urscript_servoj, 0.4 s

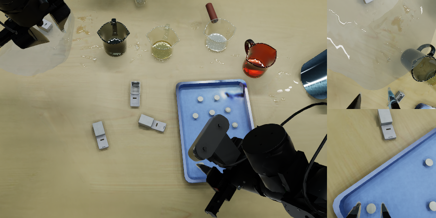R joints 44 62 21 -6 -7 -9, 189 -91 37, 38 56 -73, 82 -57 -1, 20. L joints -12 109 100 -67 8 -50, 398 184 127, 19 -19 -96, 57 -78 26, 28. Camera 2 12 711, 40 -4 -92, 0 -100 4
servoj([0.7676, 1.0835, 0.3666, -0.0996, -0.1255, -0.1648]) # right
rq_move(198) # right
servoj([-0.2163, 1.8996, 1.7435, -1.1684, 0.1468, -0.8750]) # left
rq_move(173) # left

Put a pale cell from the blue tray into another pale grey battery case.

rq_move(197) # right
servoj([-0.3644, 2.0178, 1.9069, -1.3098, 0.1050, -0.8240]) # left
rq_move(175) # left
